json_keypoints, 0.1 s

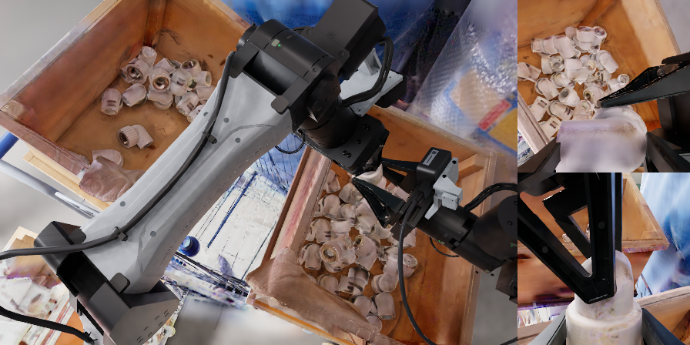R 279 10 222, 65 76 -8, 76 -65 2, 42. L 296 31 252, 1 -56 -83, -72 -58 38, 50. Camera 62 178 704, 42 -1 -91, -1 -100 1
{"right": {"points": [201.3, -81.4, 231.6, 255.1, 29.8, 221.2, 302.6, -10.5, 222.4]}, "left": {"points": [294.6, 99.0, 351.4, 270.8, 11.0, 265.9, 321.3, 51.4, 238.9]}}

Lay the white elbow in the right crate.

{"right": {"points": [201.3, -81.4, 231.6, 258.5, 26.9, 221.3, 299.2, -7.7, 222.3]}, "left": {"points": [294.6, 99.0, 351.3, 264.6, 6.2, 268.9, 327.3, 56.3, 235.5]}}
